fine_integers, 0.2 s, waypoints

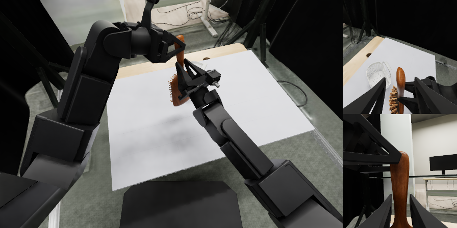R 561 0 254, 79 47 39, 54 -84 -7, 26. L 573 18 313, 44 -81 -40, -81 -55 22, 44. Base. Camera 217 25 572, 49 2 -87, 0 -100 -2
56065,-12,25361,-14611,-3458,-21617,2571,57294,1787,31291,19941,-8795,11351,4419,0,0,0

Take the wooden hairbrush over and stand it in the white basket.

56062,-14,25361,-14622,-3446,-21609,0,57547,1289,31074,19945,-8814,11379,4435,0,0,1
